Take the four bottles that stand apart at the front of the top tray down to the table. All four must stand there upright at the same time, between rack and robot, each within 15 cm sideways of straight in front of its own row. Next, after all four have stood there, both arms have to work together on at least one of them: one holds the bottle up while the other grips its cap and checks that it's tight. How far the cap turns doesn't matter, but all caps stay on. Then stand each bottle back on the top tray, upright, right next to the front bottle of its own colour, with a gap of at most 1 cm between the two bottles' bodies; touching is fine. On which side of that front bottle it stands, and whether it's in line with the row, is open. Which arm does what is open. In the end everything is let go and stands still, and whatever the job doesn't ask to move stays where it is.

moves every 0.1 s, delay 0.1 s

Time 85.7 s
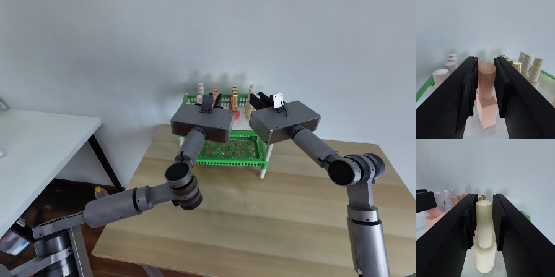C543 R535576379464503593593500536017e583624262 L506578382525503597597499475018e423602291 E500542

R501509510 L500508510
R501509511 L500509511
R501508511 L500509511e497496505
R501506507 L499506508e497496505
R500503504e497500499 L500503505
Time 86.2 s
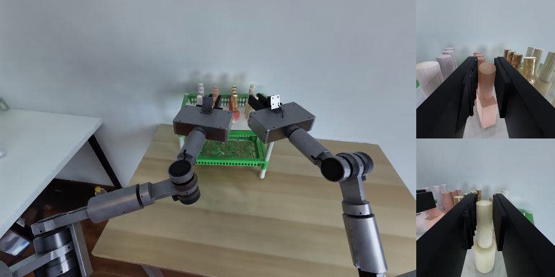C543 R535580384464503593593500536017e586624264 L506582387525503597597499475018e422601292 E500542

R500503504e497499499 L500502504
R501503505 L500502504
R500501503 L501501502
L500501501
R500500500
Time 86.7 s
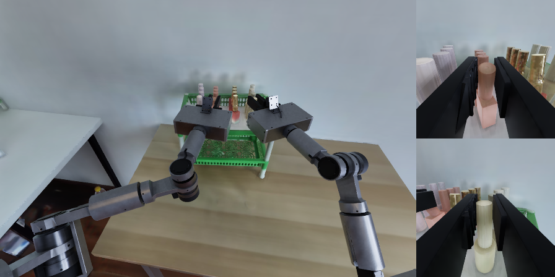C543 R535581386464503593593500536017e585624264 L506584389525503597597499475018e422600292 E500542

R501501500
R501501501500501500515 L500500500500500501515
R500500500500500500515 L500500500500500501515
hold
hold
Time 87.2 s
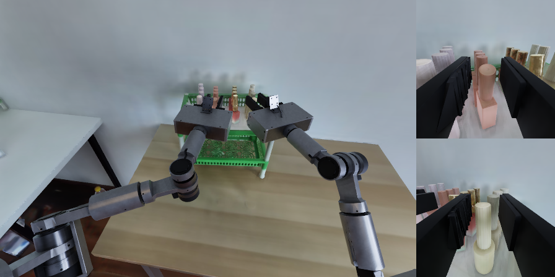C543 R535581386464503593593500536031e585624264 L506583389525503597597500475033e422600292 E500542

hold
hold
R502495494 L498495493
R504490488 L496490487
R507483480 L495485479
R510479474 L493481473
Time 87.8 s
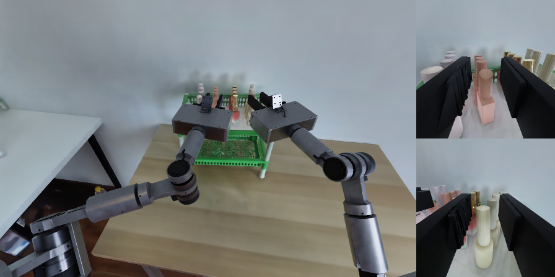C543 R537578382464503593593499536031e585624263 L505580385525502597597501475033e422601292 E500542

R510478474 L493481474
R509480476 L494481476
R505489487 L497490487
R501497498 L500497496
hold
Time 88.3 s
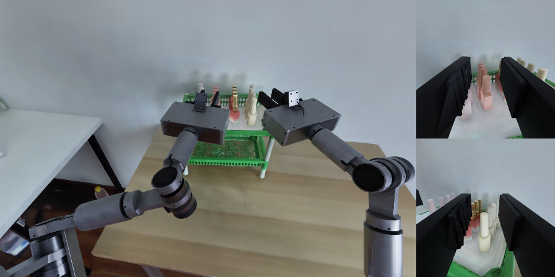C543 R541570372464503593593499536031e585625261 L502572375525502597597500475033e420603291 E500542

hold
hold
hold
hold
hold
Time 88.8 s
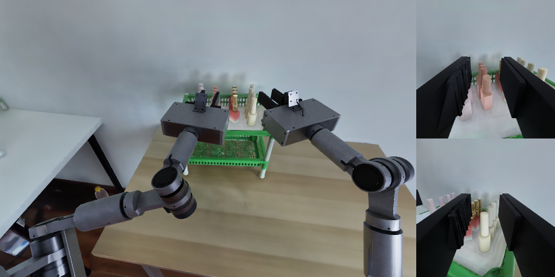C543 R541570372464503593593499536031e584625261 L502572375525502597597500475033e420603291 E500542

hold
hold
hold
hold
hold
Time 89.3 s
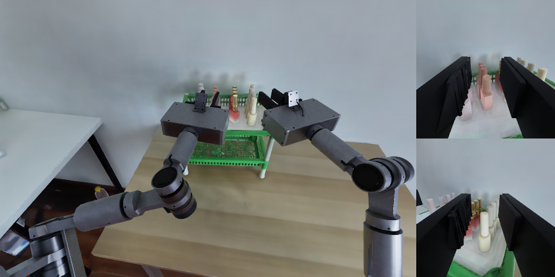C543 R541570372464503593593499536031e584625261 L502572375525502597597500475033e420603291 E500542

hold
hold
hold
hold
hold
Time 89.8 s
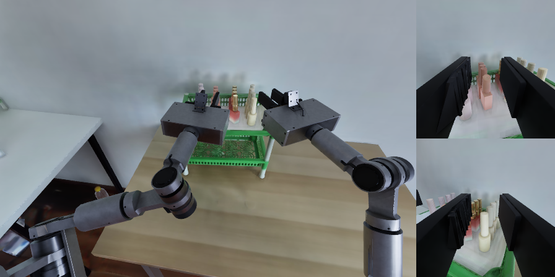C543 R541570372464503593593499536031e584625261 L502572375525502597597500475033e420603291 E500542

done
